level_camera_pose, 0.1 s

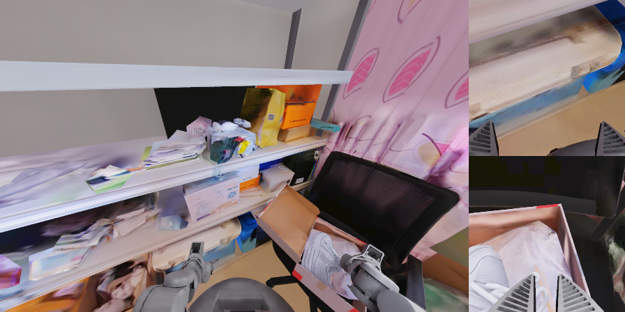R 522 697 263, 53 74 42, 63 0 -78, 25. L -143 738 286, 0 85 53, 100 0 -1, 119. Base. Camera 891, 0 50 87, 100 0 0
R630674316553574542563500422025 L464684322500585553600500499119 B500500500

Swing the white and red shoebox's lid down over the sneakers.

R630665315553574542563500422024
